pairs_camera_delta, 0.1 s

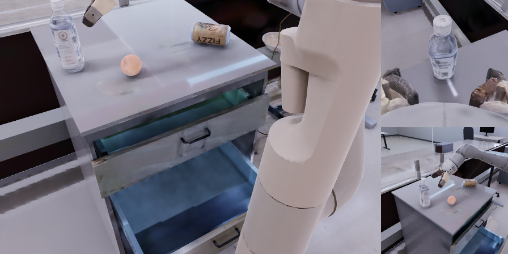R -262 -300 842, -76 52 38, -9 -67 74, 120. Camera 511, 0 -74 -68

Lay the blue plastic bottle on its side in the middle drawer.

position x=-20 y=+6 z=+9 rotation rx=-0.2 ry=-0.6 rz=-0.6 grip=+1
